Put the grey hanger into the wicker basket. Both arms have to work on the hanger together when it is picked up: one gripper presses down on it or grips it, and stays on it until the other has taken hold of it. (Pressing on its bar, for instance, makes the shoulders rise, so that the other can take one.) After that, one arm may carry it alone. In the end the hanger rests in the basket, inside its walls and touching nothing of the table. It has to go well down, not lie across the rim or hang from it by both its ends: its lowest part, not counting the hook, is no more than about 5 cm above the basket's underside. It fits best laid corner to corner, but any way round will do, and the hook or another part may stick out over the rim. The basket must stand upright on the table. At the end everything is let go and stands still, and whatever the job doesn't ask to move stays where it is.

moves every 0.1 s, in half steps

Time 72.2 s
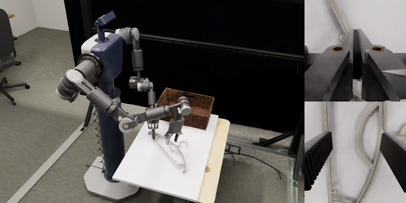C534 R530811585485599508586509551056e467745557 L502818603504580441400500493000e486783726

R498502501 L501506502
R500502500 L501506502
L501506502e490502495
L501504502e490502495
hold
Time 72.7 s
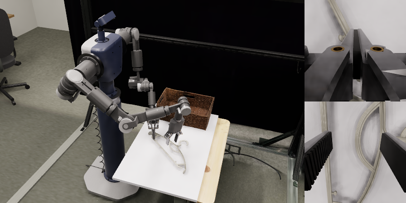C534 R530811585485599508586509551056e467745557 L502818603505580440400500493000e485784726

hold
hold
L501504502
L501506502
L501508502
L501508502
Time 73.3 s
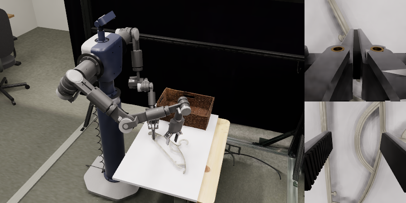C534 R530811585485599508586509551056e467745557 L502818603505580440400500493000e484784727

L501506502
L501506502
L500506504
L500504504
L501506504
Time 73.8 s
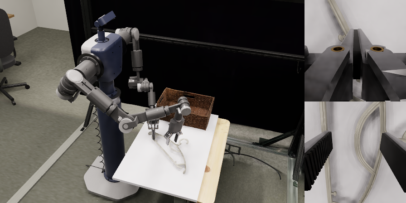C534 R530811585485599508586509551056e467745557 L502818603505580440400500493000e484784726

L501506502
L501504502
L501504504
L501506504
L501506502
L501504504
L501504504
L501504502
R501510497500500500472 L500508504504498500500
R500518496500500500472 L500512506
R499522496500500500479 L500508504
R499524496 L500508504
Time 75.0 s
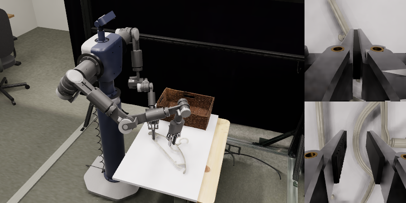C534 R530814585486599508586508551024e466746557 L502818602505580441400500492000e484784726

R499524496 L500508504
R499524496 L501508504
R499524498 L501508504
R497522499502500499500 L500508504
R498518501 L500508506
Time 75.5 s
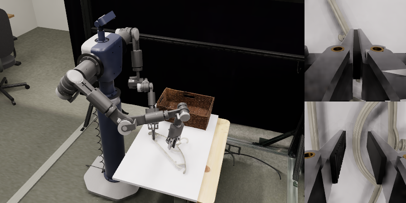C534 R530820584486599509586508551025e465748557 L502818602505580440400500492000e484784726

R497516499 L500508504
R500510500 L501508504
R500508500 L501508504
R500504500500500500474 L500506504
R498502501500500500474 L500506506
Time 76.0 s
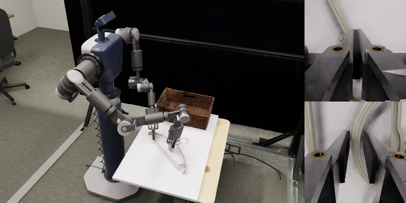C534 R530822584486599509586507551014e464749557 L502818602505580441400500492000e484784726

R500500500500500500484 L500508504
R500500500500500500489 L501508504
R500500500500500500489 L500508504
R500500500500500500489 L500506504
R500498500 L501506504
R500496500 L501506504
R500492500 L500500504
R500488500 L500494504
R500484500 L501484504
